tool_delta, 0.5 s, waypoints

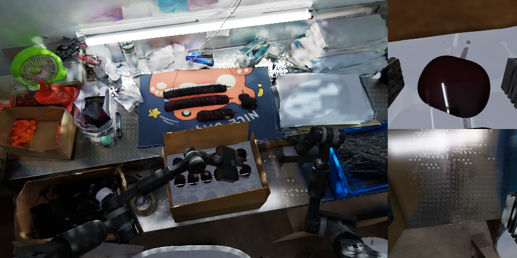R 407 1141 433, 0 100 0, 100 0 1, 80. L 201 1146 411, 81 59 -1, -1 0 -100, 73. Camera 1314, -1 88 47, 100 2 0

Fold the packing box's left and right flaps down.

R500500500500500500500 L505507328486476480499
